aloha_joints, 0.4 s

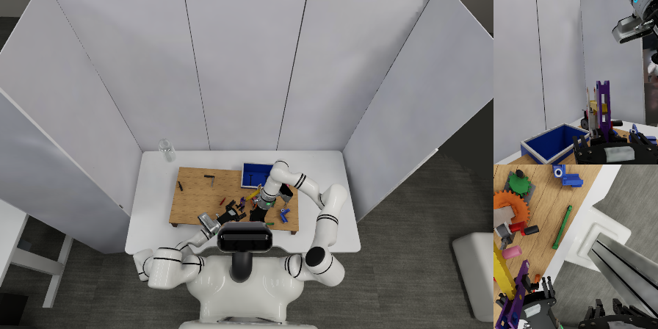R joints 64 88 -117 -83 -80 -99 310, 210 -43 292, -39 27 -88, -85 -46 23, 21. L joints -8 -106 150 61 157 -47 -181, 331 8 215, 64 -77 -2, -77 -64 -2, 10. Camera -162 13 1510, 48 -2 -87, -1 -100 2
[-0.143, -1.845, 2.616, 1.070, 2.747, -0.829, -3.160, 0.16, 1.125, 1.540, -2.038, -1.442, -1.399, -1.724, 5.417, 0.35]

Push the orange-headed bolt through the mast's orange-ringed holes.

[-0.137, -1.837, 2.617, 1.080, 2.748, -0.826, -3.159, 0.41, 1.125, 1.540, -2.038, -1.442, -1.399, -1.724, 5.417, 0.35]
